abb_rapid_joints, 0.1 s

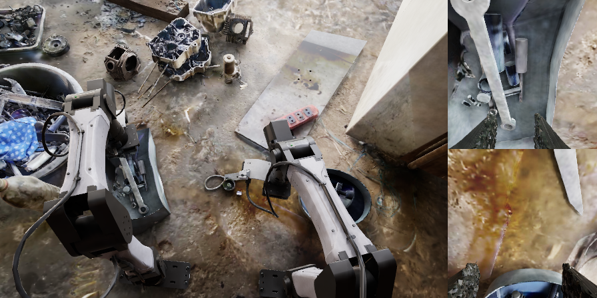R joints 18 90 73 -72 0 -68, 262 -116 133, 2 0 -100, 100 -9 2, 59. L joints 19 103 93 -80 0 -5, 312 308 156, -1 0 -100, 39 -92 -1, 28. Camera 48 15 865, 39 2 -92, 8 -100 1
T_ROB_R: MoveAbsJ [18.2,89.8,72.9,-72.0,0.2,-67.7], vmax, fine, tool0;
T_ROB_R: g_MoveTo 59.0;
T_ROB_L: MoveAbsJ [18.7,103.4,93.2,-80.1,-0.2,-4.9], vmax, fine, tool0;
T_ROB_L: g_MoveTo 28.2;

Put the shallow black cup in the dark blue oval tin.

T_ROB_R: MoveAbsJ [30.0,99.8,82.2,-72.8,0.3,-49.1], vmax, fine, tool0;
T_ROB_R: g_MoveTo 59.9;
T_ROB_L: g_MoveTo 27.2;
